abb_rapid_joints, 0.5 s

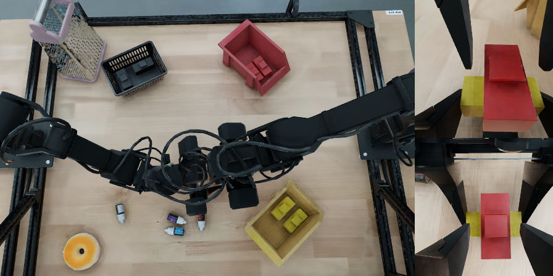R joints 16 107 71 -29 3 7, -93 -40 73, -5 41 -91, 99 11 0, 42. L joints -18 121 50 41 -22 -12, -94 -26 31, 10 -87 -48, -99 -12 0, 58. Camera -201 -2 802, 25 0 -97, -3 -100 -1
T_ROB_R: MoveAbsJ [15.6,106.9,70.7,-29.3,3.0,6.5], vmax, fine, tool0;
T_ROB_R: g_MoveTo 41.9;
T_ROB_L: MoveAbsJ [-17.6,121.2,50.2,40.6,-22.1,-12.5], vmax, fine, tool0;
T_ROB_L: g_MoveTo 57.6;

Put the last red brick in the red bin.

T_ROB_R: MoveAbsJ [15.6,108.6,70.9,-27.9,3.2,6.3], vmax, fine, tool0;
T_ROB_R: g_MoveTo 13.6;
T_ROB_L: g_MoveTo 46.0;
